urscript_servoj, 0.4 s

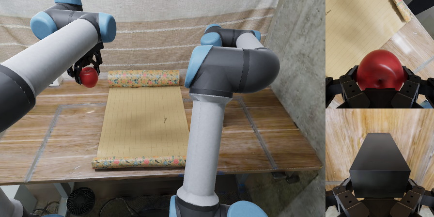R joints -195 -50 62 74 108 -285, 572 -339 184, 0 -31 -95, 100 0 0, 85. L joints -197 -85 88 -93 -90 118, 543 229 333, 0 0 -100, -71 71 0, 73. Camera -203 -12 817, 74 -5 -67, -7 -100 0
servoj([-3.3984, -0.8785, 1.0811, 1.2842, 1.8796, -4.9781]) # right
rq_move(0) # right
servoj([-3.4335, -1.4882, 1.5347, -1.6149, -1.5682, 2.0630]) # left
rq_move(35) # left

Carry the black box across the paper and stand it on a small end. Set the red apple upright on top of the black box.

servoj([-3.3848, -0.8901, 1.0410, 1.3405, 1.8807, -4.9639]) # right
rq_move(101) # left
